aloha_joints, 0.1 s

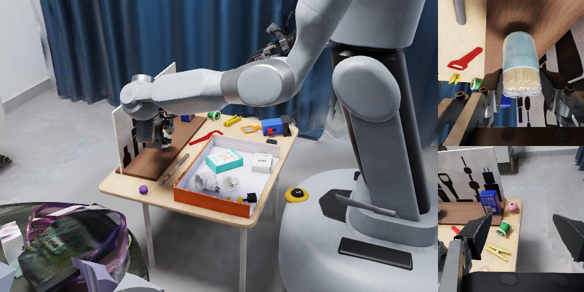R joints -63 17 -35 107 61 31 29, 387 -310 211, 88 14 -46, 11 -99 -10, 73. L joints 35 -83 -16 -47 -148 -1 -63, 550 36 77, 21 -67 -71, 96 29 1, 40. Camera -54 1102 756, 32 -80 -51, -93 -36 -1
[0.609, -1.444, -0.278, -0.824, -2.592, -0.017, -1.104, 0.41, -1.095, 0.290, -0.614, 1.873, 1.063, 0.540, 0.511, 0.74]

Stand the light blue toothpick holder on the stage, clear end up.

[0.616, -1.453, -0.268, -0.820, -2.578, -0.019, -1.075, 0.30, -1.095, 0.290, -0.614, 1.873, 1.063, 0.540, 0.511, 0.75]
